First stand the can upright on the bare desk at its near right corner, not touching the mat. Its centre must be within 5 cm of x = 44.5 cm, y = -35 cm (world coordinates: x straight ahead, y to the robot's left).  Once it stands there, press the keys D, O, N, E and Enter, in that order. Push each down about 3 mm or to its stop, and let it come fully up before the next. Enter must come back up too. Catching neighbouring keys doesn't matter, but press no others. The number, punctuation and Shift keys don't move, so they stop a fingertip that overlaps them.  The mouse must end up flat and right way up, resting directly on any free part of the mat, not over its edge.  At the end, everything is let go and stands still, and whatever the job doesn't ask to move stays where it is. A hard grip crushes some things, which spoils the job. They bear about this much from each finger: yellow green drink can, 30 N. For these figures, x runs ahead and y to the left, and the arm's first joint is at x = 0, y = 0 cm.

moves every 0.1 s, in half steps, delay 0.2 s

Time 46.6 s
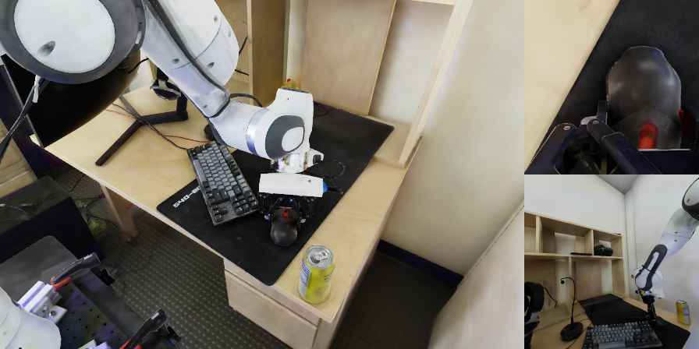C540 R517655379497597474401500513067e452515335

R500502500500500500521
R500500500500500500512
R499482497
R497464497
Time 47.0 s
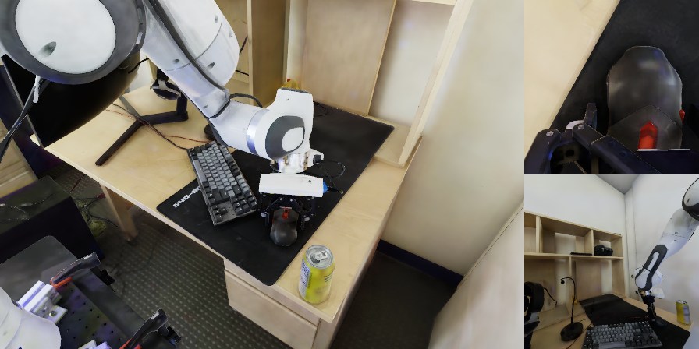C540 R517656380497597474401500513088e452515335

R498424499
R497384501
R496358505
R495348509
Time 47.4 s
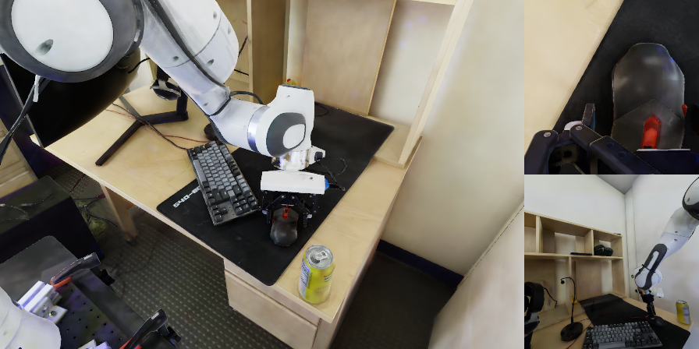C540 R520651381499597475401502513088e450513334

R488374509499498508500
R483404505499498508500
R479444499500498511500
R477472494500498511500
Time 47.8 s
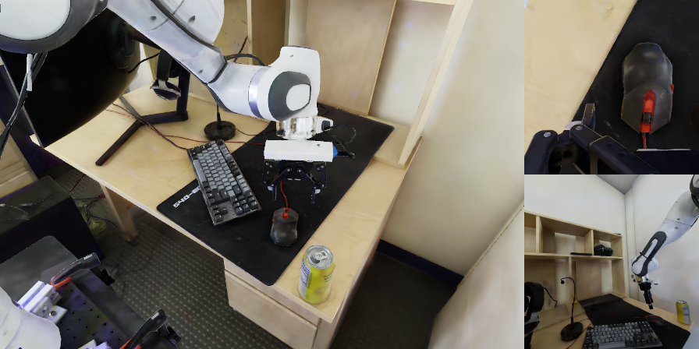C540 R522632383501597474401505514088e445507331

R475486493500496511500
R475490493500496511500
R475490493500496511500
R475490493500496511500
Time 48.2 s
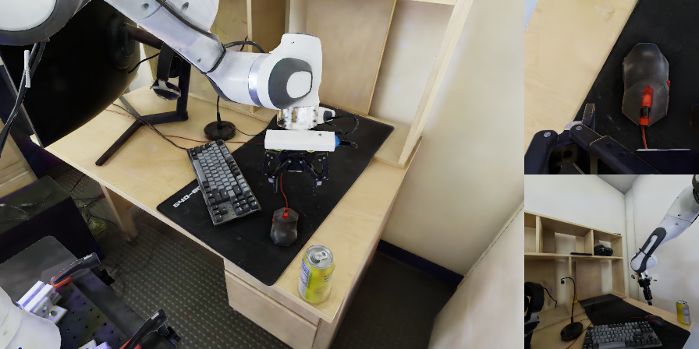C540 R522630383501597474401504514088e444506331

R475490493500496511500
R475490493500498511500
R475490493500498511500
R475490493500498511500
R475490493500498511500
R475490493500498511500
R481488493499496508500
R489488496
R493490495
R497492497
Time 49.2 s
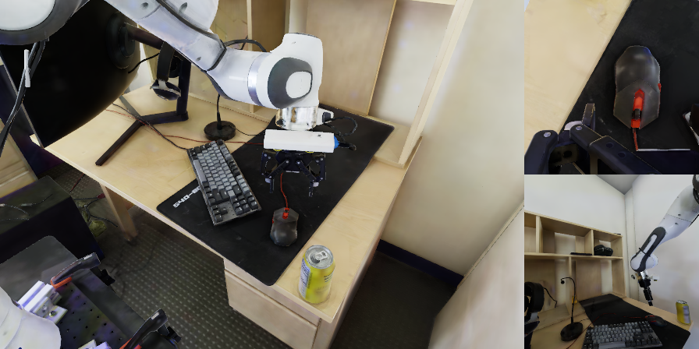C540 R520629383497596474401501513088e444506331

R497494497
R497494497
R497494497
R497494497
R496494499
R496496499
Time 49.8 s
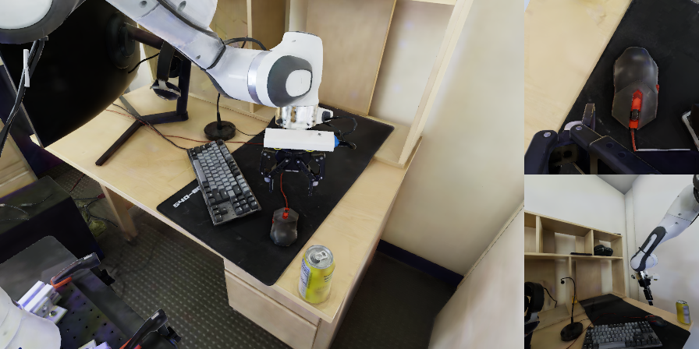C540 R520629383497596474401500512088e444505330

hold
hold
hold
hold
